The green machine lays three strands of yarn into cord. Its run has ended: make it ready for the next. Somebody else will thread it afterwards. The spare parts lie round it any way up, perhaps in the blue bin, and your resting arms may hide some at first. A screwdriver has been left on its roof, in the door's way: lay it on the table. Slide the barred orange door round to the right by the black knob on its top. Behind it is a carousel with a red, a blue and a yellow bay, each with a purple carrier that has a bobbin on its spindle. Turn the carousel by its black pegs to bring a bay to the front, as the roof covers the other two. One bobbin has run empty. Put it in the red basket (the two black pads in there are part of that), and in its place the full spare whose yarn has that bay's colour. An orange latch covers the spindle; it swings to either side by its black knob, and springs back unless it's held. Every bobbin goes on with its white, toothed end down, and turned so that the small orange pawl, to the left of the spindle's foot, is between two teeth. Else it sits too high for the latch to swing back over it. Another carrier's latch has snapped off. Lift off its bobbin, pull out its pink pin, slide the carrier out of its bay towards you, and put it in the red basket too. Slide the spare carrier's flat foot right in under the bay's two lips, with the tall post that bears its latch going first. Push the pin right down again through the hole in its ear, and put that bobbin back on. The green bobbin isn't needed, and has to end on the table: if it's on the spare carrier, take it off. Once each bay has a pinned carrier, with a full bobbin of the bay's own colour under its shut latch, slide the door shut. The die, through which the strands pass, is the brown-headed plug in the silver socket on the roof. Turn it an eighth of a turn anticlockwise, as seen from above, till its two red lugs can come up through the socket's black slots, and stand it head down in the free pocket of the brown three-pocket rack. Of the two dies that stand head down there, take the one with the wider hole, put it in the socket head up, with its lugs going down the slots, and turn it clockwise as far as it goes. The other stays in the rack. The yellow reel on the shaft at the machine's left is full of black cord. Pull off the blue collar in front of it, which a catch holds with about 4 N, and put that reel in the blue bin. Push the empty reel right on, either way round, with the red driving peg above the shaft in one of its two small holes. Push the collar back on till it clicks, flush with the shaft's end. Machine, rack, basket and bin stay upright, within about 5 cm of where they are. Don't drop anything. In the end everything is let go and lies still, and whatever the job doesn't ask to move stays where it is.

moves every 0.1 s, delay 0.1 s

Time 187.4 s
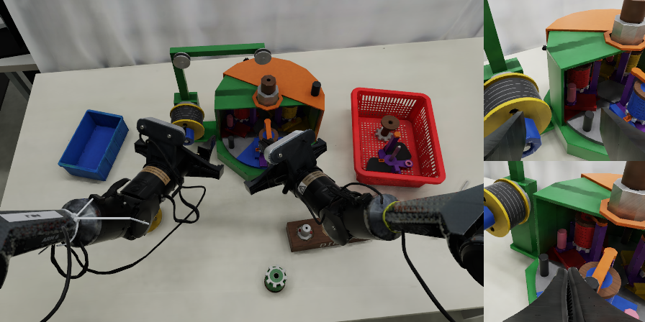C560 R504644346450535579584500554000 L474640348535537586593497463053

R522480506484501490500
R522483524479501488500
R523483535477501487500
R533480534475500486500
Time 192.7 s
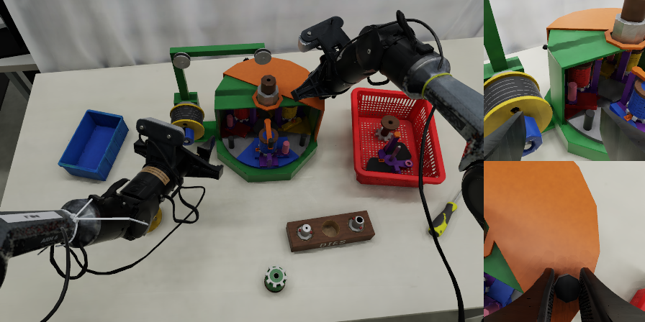C560 R530638375476587544587500549017 L473640348535538586593497463053

R497502470
R492502458
R486502454497499499500
R479502454497498499500
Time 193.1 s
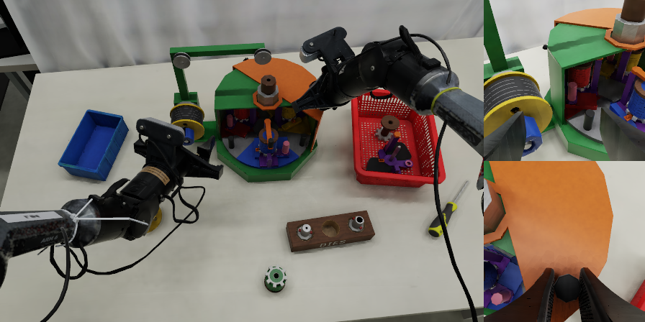C560 R529638367475586545588500548017 L473640348535538586593497463053

R471502457498498499500
R464502460498498499500
R457502467
R453501473
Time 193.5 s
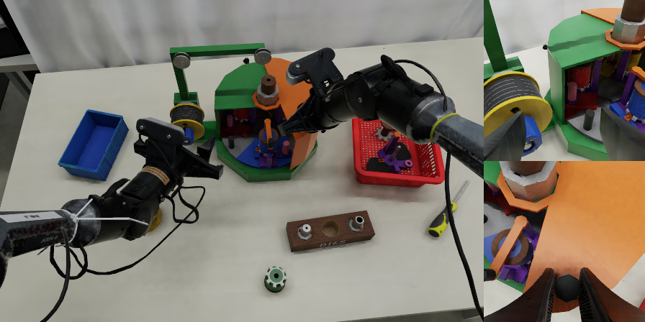C560 R521638353477587544589500546017 L473640348535538586593497463053

R449501482
R448500490
R451500501
R454500508
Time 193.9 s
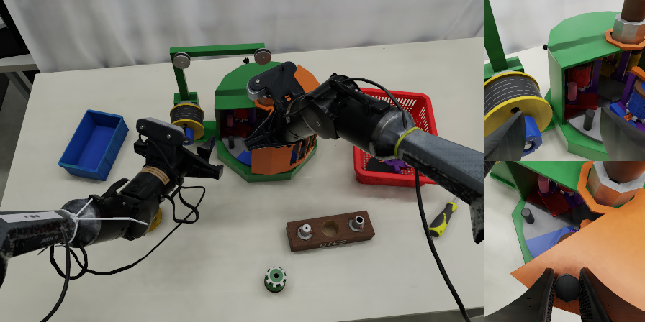C560 R506637348476587543587500549017 L473640348535538586593497463053

R458499516
R461500521
R471500521
R479500519
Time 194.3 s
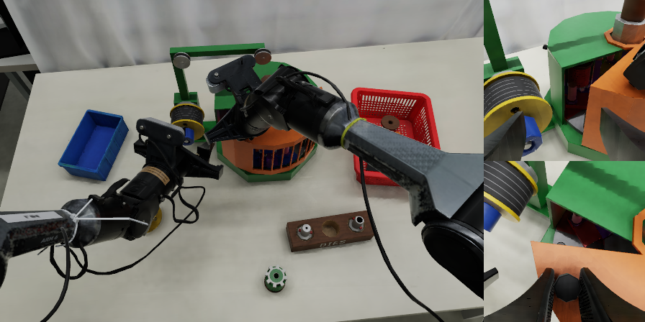C560 R492637353475587543587500549017 L473640348535538586593497463053

R486500516
R489500514
R494501508
R498501503
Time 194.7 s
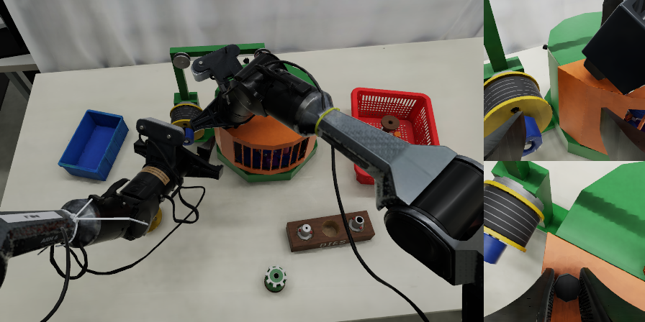C560 R486638358476587543588500548017 L473640348535538586593497463053

R498501503
R498501503
R498501503
R498501503
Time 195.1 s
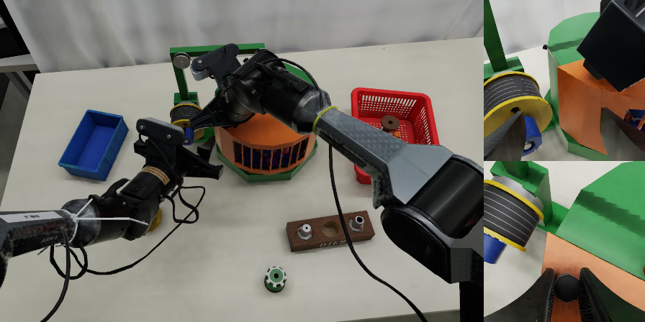C560 R486638358477587543588500548017 L473640348535538586593497463053

R498500502
R498501502
R498501502
R498500502
R498501502
R498501502
R498500502
R498500502501499501524
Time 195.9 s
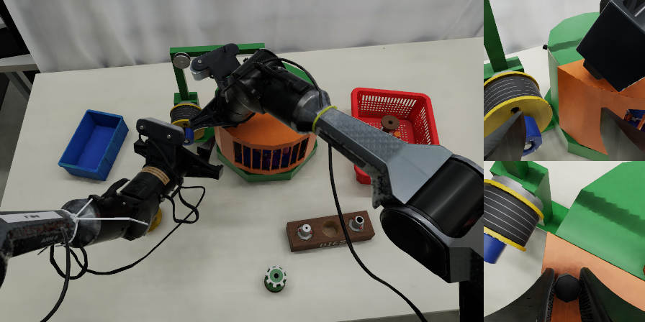C560 R486638358477588542588500548017 L473640348535538586593497463053

R498500502501499501524
R500500500500500501513
R503497498
R503497498
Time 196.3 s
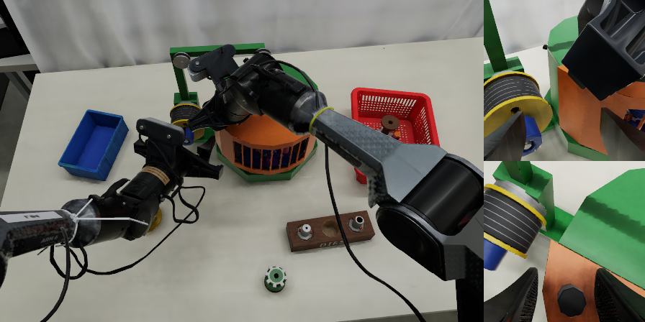C560 R485639360475587544587500550040 L473640348535538586593497463053

R503498498
R503498497
R502498497
R502498498
R504491494
R505484490
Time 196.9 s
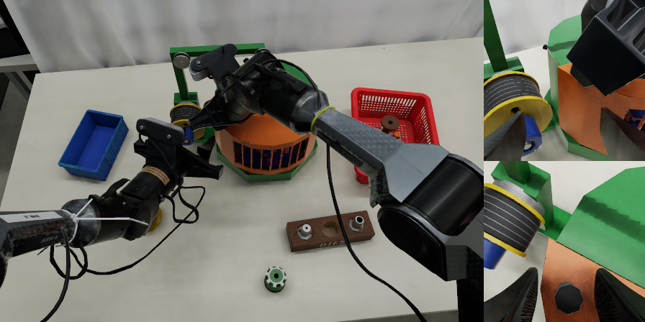C560 R486638359476587543587500549040 L473640348535538586593497463053

R504475484501499503500
R502469480502497505500
R493474480506493515500
R484479482511490523500
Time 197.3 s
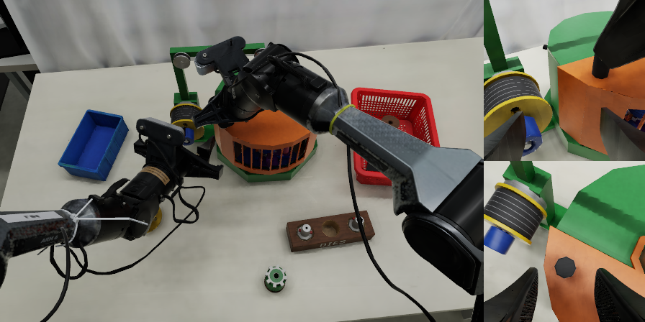C560 R488630355472586543587503550040 L473640348535538586593497463053

R488482491518494529500
R499481499523500530500
R509481512528509527500
R513480521531515524500
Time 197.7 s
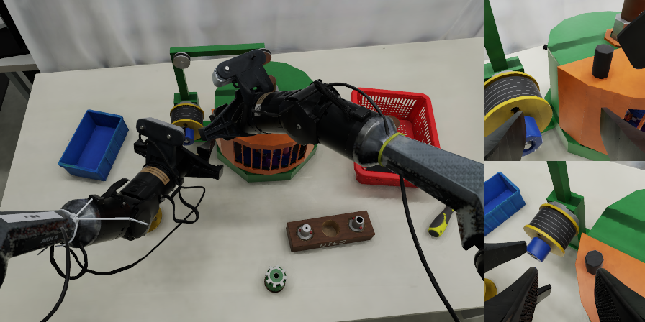C560 R487625350445562556580521556040 L473640348535538586593497463053

R509484519523513516500
R517491525524520507500
R523499530525527503500
R537510528525533494500
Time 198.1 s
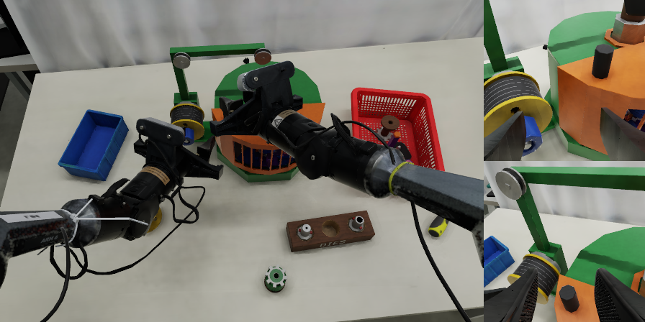C560 R491622357449538577586522547040 L473640348535538586593497463053

R549521523522536488500
R544520512515529486500
R535515505510522488500
R518509501505512492500
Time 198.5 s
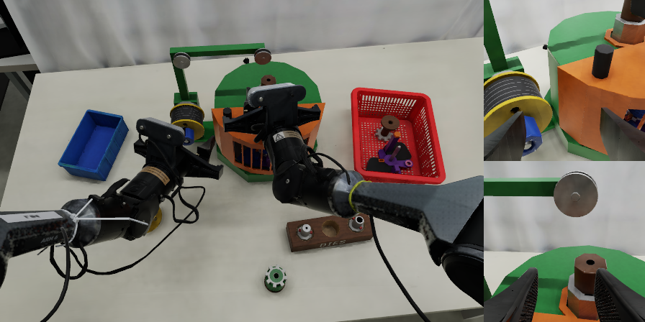C560 R504626364482521596598507517040 L473640348535538586593497463053

R507506500503505495500
R501505499501501497500
R499505499
R498505499
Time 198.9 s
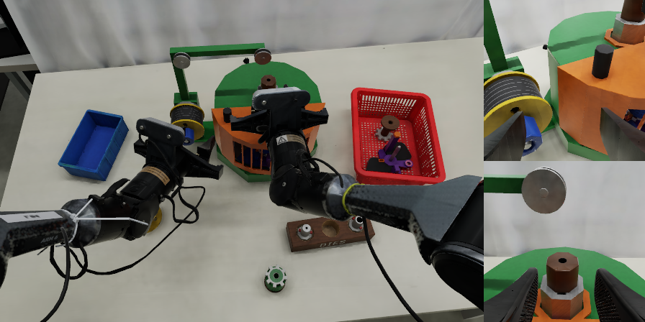C560 R508627365490519598599503510040 L473640348535538586593497463053

R498505499
R498504499
R499503499
hold
hold
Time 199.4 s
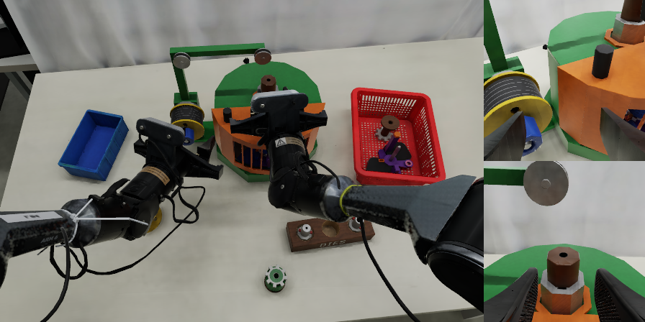C560 R508628364490519598600502510040 L473640348535538586593497463053

hold
hold
R498500506
R497501512
R496501519
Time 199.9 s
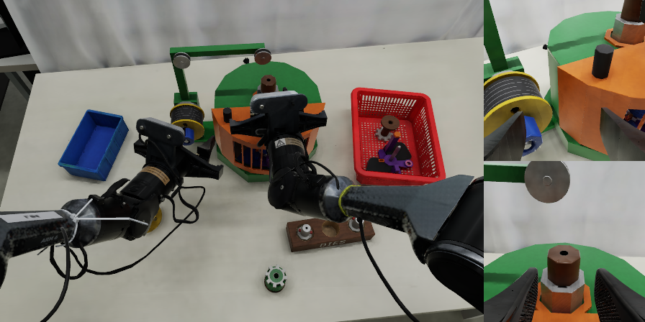C560 R507629365490519598600501510040 L473640348535538586593497463053

R497501525
R498501524500500500500
R497502521
R498500513
